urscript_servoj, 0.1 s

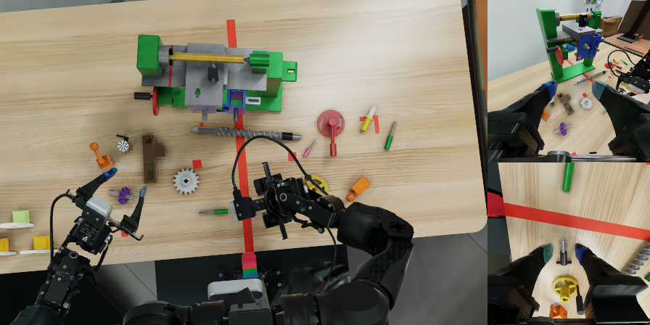R joints 33 29 -79 79 19 39 -42, 200 -47 23, -4 24 -97, 99 17 0, 36. L joints 41 -78 8 99 -51 -15 -34, 264 217 224, 78 -57 -26, -59 -81 0, 61. Camera 175 0 1470, 8 -1 -100, -9 -100 0
servoj([0.5769, 0.4993, -1.3721, 1.3818, 0.3250, 0.6727, -0.7375]) # right
rq_move(158) # right
servoj([0.7158, -1.3633, 0.1426, 1.7253, -0.8920, -0.2546, -0.5893]) # left
rq_move(90) # left

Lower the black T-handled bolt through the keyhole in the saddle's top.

servoj([0.5707, 0.4798, -1.3816, 1.3402, 0.3006, 0.6662, -0.7073]) # right
rq_move(168) # right
rq_move(89) # left
